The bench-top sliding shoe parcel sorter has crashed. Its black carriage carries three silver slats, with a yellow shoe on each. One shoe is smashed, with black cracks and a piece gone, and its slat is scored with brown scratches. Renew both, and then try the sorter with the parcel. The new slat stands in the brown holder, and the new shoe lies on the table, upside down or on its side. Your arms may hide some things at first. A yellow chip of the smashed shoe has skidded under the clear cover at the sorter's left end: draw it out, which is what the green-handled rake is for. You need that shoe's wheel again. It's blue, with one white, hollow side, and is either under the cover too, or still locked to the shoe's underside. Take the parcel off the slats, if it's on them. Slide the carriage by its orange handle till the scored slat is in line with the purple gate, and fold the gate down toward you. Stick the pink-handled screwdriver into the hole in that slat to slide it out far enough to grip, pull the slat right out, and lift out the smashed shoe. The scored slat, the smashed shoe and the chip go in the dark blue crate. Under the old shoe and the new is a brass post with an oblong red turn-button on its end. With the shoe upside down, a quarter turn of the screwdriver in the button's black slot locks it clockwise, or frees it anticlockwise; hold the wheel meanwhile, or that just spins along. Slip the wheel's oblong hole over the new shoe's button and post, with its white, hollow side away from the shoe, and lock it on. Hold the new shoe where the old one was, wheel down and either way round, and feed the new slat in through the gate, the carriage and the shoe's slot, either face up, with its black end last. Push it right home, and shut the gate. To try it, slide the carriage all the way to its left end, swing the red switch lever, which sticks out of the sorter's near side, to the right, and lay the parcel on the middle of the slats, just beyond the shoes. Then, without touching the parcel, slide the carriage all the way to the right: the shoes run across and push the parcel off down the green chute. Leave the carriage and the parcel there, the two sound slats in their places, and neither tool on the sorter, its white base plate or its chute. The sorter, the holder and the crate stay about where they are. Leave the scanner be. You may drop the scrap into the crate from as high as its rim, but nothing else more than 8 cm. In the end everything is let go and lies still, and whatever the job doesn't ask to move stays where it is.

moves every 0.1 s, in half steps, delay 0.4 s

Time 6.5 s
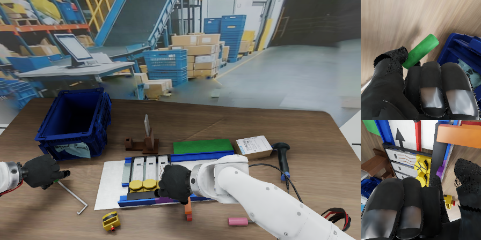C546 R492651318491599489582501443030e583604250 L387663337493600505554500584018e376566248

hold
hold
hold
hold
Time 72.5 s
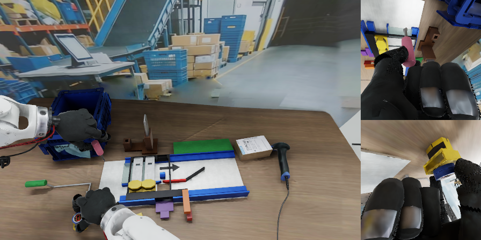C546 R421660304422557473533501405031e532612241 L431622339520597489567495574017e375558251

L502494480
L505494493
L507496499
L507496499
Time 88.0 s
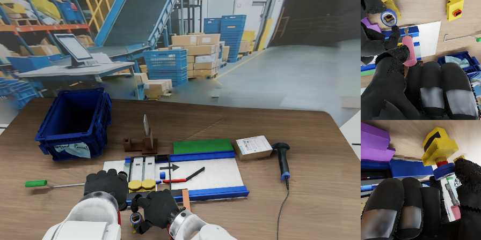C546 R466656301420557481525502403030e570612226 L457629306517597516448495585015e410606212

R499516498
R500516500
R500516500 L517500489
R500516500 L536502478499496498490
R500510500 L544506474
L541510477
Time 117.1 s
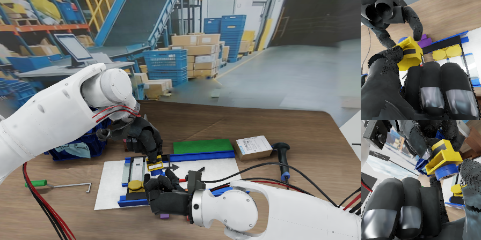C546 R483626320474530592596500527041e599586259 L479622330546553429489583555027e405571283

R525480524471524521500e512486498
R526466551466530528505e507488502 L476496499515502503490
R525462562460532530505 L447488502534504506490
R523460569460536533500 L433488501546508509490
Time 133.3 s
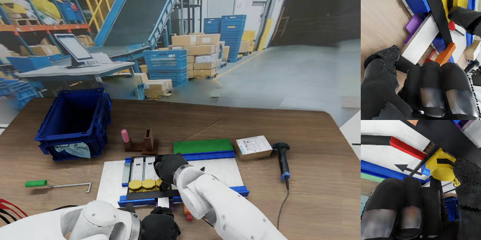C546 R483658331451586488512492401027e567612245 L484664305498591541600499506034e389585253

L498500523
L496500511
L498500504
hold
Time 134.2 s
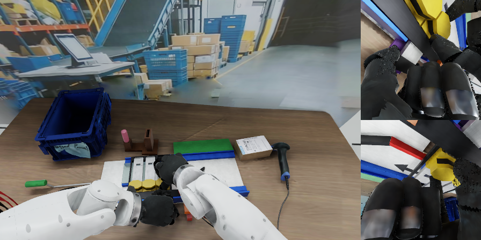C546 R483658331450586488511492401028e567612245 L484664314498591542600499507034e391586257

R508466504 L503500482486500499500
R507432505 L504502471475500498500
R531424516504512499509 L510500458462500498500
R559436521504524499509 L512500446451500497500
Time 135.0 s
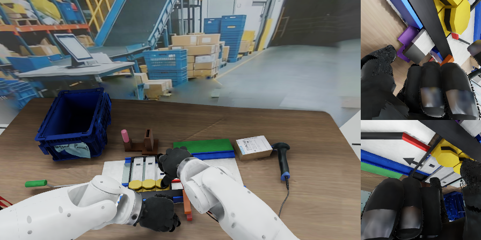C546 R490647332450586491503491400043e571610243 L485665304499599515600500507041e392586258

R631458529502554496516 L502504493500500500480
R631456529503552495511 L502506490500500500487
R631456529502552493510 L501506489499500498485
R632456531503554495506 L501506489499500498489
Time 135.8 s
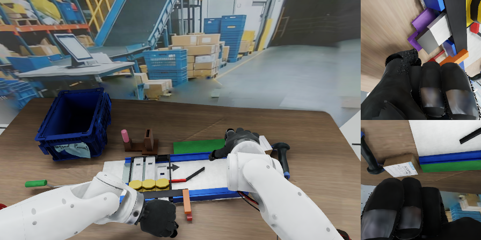C546 R543632342465590527432495427081e579608240 L486665300500600505600499507000e393587259

R573472520503532497500e457510523 L499500521
R546480514503520497500e443516513 L498500520
R518494506501510502500 L499500511
R511496504 L498500504
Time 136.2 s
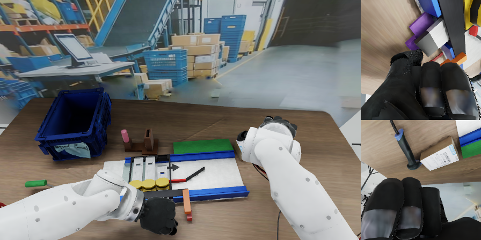C546 R568624347480591537411499455090e575609243 L486666303500600505600499507000e394587260

R504494505
R503494503
R503494503
R501496502
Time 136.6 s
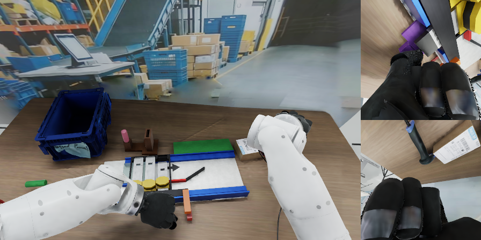C546 R573622349485591539407500463091e570610245 L486666306500600505600499507000e395587261

R501496502
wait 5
R503514510499480498500 L500500510
R508528522499462498500 L501500523
R522544526496450495500 L500500531
R523554531495442494500e547484479 L498500533
R528558531494440492500 L497500531
R528560531492438494500 L499500527
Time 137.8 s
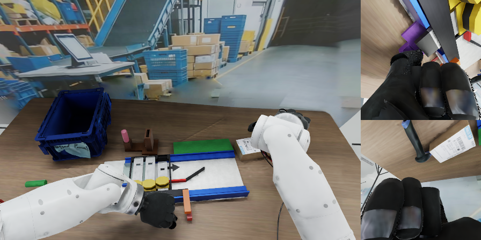C546 R573624352479590537414500449091e574609244 L485666307500600505600499507000e395587262

R529558535493438495500 L500500516
R529556538495440494500 L500500510
R526556538495438494500 L497496497507500502514
R523558538493438495500 L499494486510500502509
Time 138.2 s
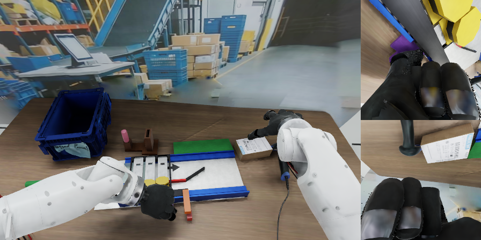C546 R576636361467593519452501412091e584604244 L485666312500600504600499507000e397587264

R524550535493446495500 L499496477511502501520
R523544531493452495500 L500500482516504500516
R519530523496468498500 L497502484517504502524
R513518515497482500500 L497504484517504502518
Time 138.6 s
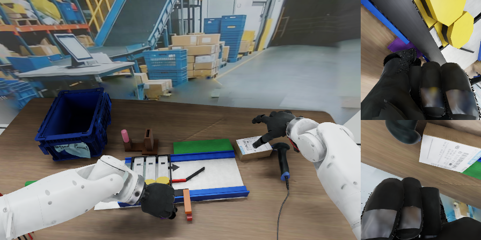C546 R579647369466594500497499400091e590596255 L485665312499600510600500506010e396586263

R505510506497492500500 L500516487508502501507
R503506500 L501528489
L501524494
R499504498 L502514493
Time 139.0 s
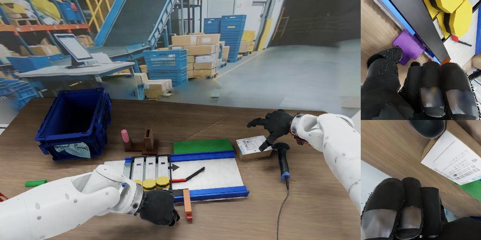C546 R581652373468594492519498402091e590590266 L485665310499598521600500504035e394586261

R500504497 L502506496499500498485
Re510492500 L502504496499500498485
Re510492500 L502502499500500500483
R504502499 L500504497500500500488
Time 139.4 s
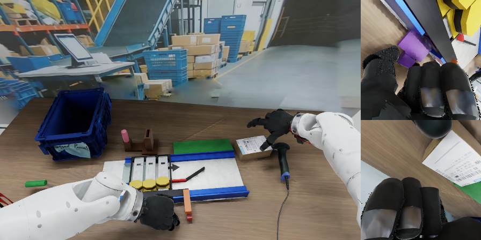C546 R582652373468594491519497402091e589588269 L484669309499598522600501504036e393587260

L499504498500500500488
L499502498500500500488
L500502497
hold
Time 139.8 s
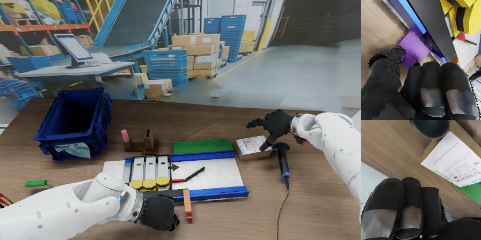C546 R582653373469595490519496402091e590588269 L485669308499598522600500503027e394587260

hold
hold
hold
hold
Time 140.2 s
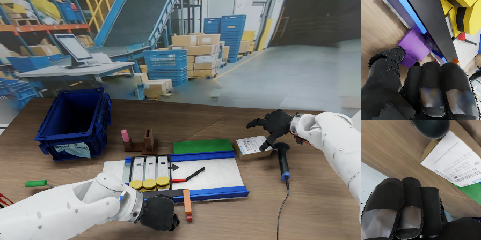C546 R581653373468594491519497402091e590587269 L485669308500598522600500503027e394587259

L500492503492500499490
L499482506482500500490
L499474511482500500490
L501472517484500500490
L499474521486500499490
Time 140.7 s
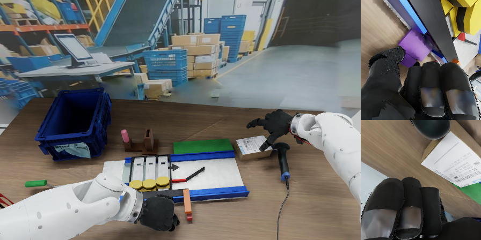C546 R581653373468594491519497402091e590587269 L485668308500598517600500504026e394587261

L499474527486500499490
L499478527489500499490
L499480527493500498490
L501486523499498498514
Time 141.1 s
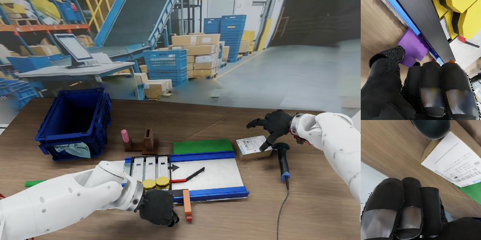C546 R581653373468594491519497402091e590587269 L484665309499600506600500503026e396586263

L501486523504498499505
L499488521504498499511e497482515
L500490516503498500510e496480517
L499502483507496502500
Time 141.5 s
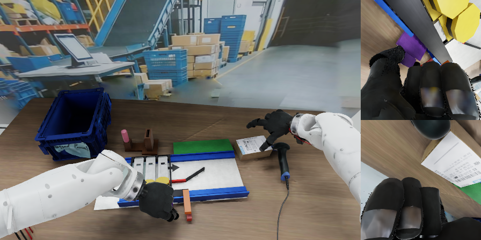C546 R581653373468594491519497402091e590587269 L484663310500600497600500502026e397585266

L505512449510494500500
L507514437506496498500
L506510448504498499500
L505506472503498500486
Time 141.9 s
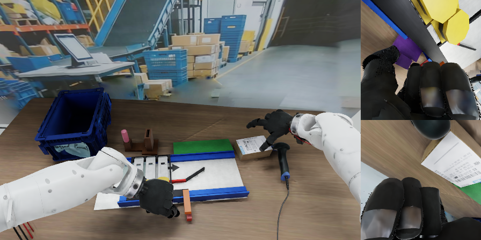C546 R581653373468594491519497402091e590587269 L484662312499600502600501505036e396584266

L506506485502500499486
L506504495502500499483
L506506492500500500489
L507504496502500499490
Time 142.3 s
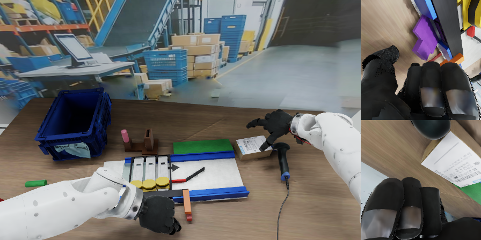C546 R581653373468594491519497402091e590587269 L485666301499600505600500507028e393585261

L507502496502500499494
L505494506500500500496
L504486515
L502478524
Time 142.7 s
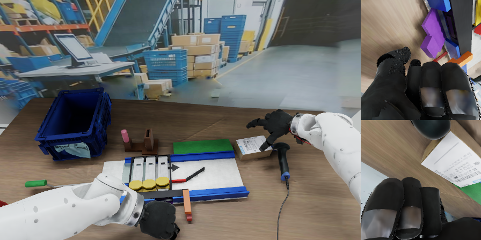C546 R581653373468594491519497402091e590587269 L486667300499600505600501507006e393585260

L500474528
L501474530
L500474531
L499476537
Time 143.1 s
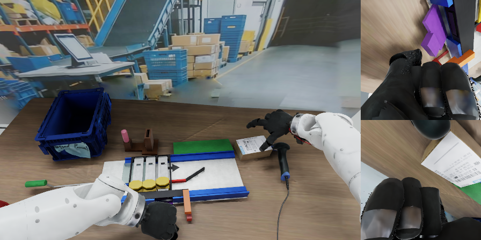C546 R581653373468594491519497402091e590587269 L486666300499600504600501507000e393585261

L500478541
L499480545506498498500
L498482551506496498500
L495490548506496501500
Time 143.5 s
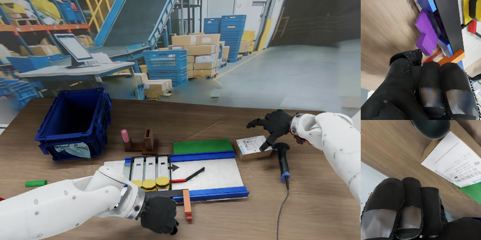C546 R581653373468594491519497402091e590587269 L486663302499600503600501506000e393584263

L495496541
L500500500500500500500
L500500500
L501502494
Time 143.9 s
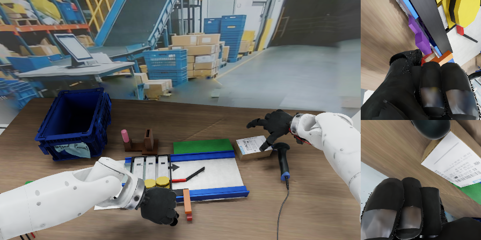C546 R581653373468594491519497402091e590587269 L486661307500600503600500506000e394583264

L499498511
L504494507
L504494507
L503490513503498500500
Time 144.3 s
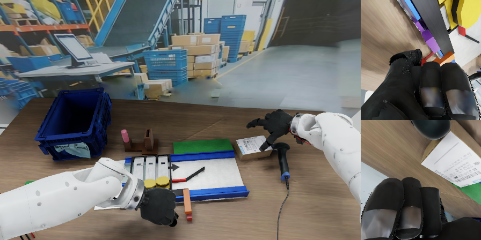C546 R581653373468594491519497402091e590587269 L486662307500600503600500506000e394584264

L504484520506498501500
L504484520
L504488517
L501494517
L501494517
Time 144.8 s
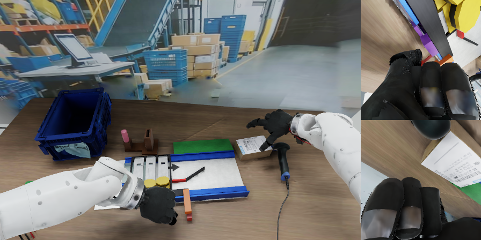C546 R581653373468594491519497402091e590587269 L486661308499600504600501507000e394583264

L500494516
L500494516
L500496513
L500496510
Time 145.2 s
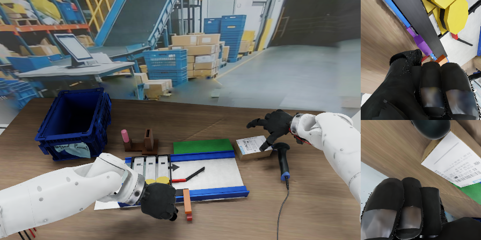C546 R581653373468594491519497402091e590587269 L486660311499600505600500506000e395583265

L500496510
L500496510
L500496510
L500496510
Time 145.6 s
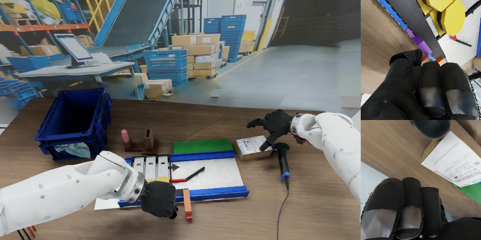C546 R581653373468594491519497402091e590587269 L486660311499600504600500506000e395583266

L500496510
L500496510
L500496510
L500496510
L500496510
L500496510
L500496510
R500522500 L513484503503498500514
R497542500 L524472498503498500507
R493556498 L546468499503500497514
R493558501 L559472508504500499512
R494548499 L559474508513494500520
R497536500 L553474508524490501516
R497518500499500498486 L546486496524492501513
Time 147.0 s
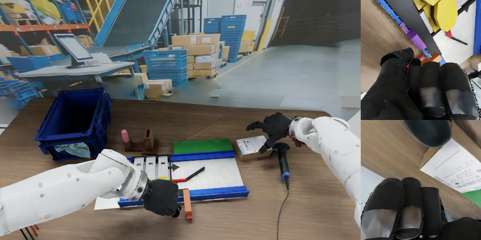C546 R581659373468594491519497402091e587587272 L490656312498600506600501508009e396584266

R494504499499500498486 L543492493523494499508
R492498499500500500480 L527522488512496498500
R495502497500500500487 L514548486
R495502497500500500483 L502552490
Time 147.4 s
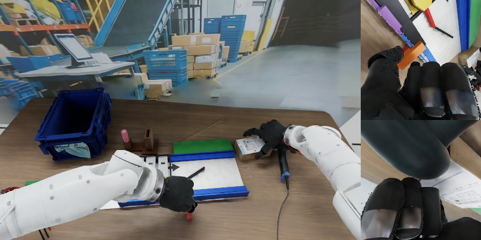C546 R581667373469595491519497402081e582586277 L501652315496597523599501515033e401588267

R496504495500500500485 L501540492
R497504497500500500486 L501520494498500501483
R497504497500500500486 L501508494498500501483
R497504497 L503500497500500500483
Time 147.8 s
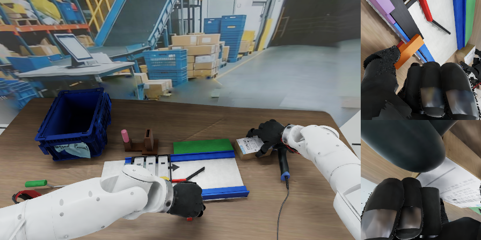C546 R580666373469595491519497402067e582586277 L503659314496596526599500516035e403590266

R499504496 L502500499499500498490
R499504496 L502500499499500498493
R500504497 L502500499500500500493
R500504497 L485500497500500500493
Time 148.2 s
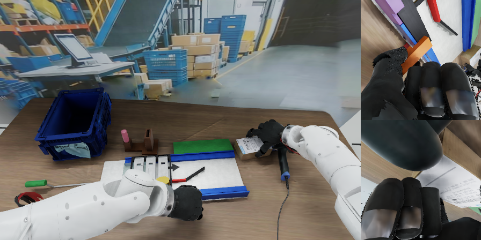C546 R579666373469595492519498402067e583587276 L503661313495596526599500516019e404591266

R500504497 L469500497
L468500496
L475500498
L486500499
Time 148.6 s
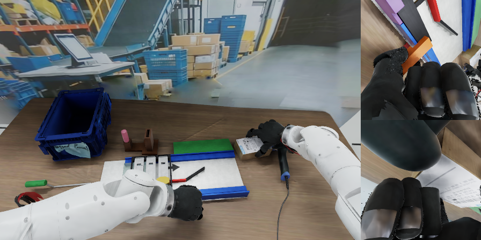C546 R579666373468594492519498402067e583587276 L502661313496596526599500516019e402591265

L493500498
hold
hold
hold
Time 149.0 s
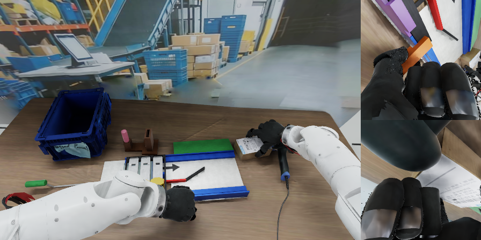C546 R579666373468594492519498402067e583587276 L498661313496596526599500516018e400589264

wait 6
R496482498 L501498502500500500514
R492460496 L501496504
R484434500 L501496504500500500506
R476422502 L499494508
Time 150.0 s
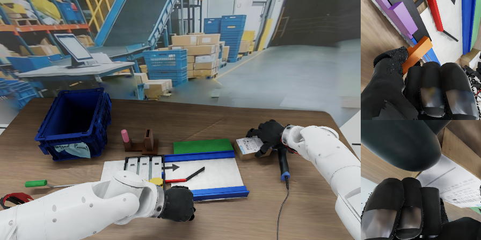C546 R579666373469595491519497402067e584588273 L497661313496596526599500516019e399589264

R447422489505500503490 L503494482
R422426478505504503490 L507494455
R399432466505506503490 L520502455494506499500
R390434461505506503490 L531506472492512499500
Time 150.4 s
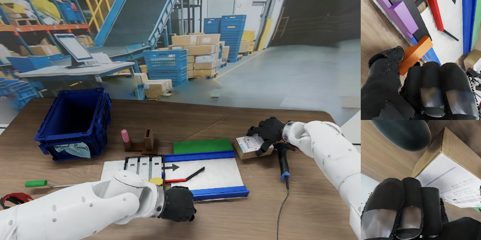C546 R577658371469595489519495402067e588591267 L497661313496597526599500516026e399589263

R397440463507504505490 L533514496494512499500
R408446470507504505490 L529524507494510499500
R438460481505502503490 L516530510
R457468492505500503490e503500495 L506530511
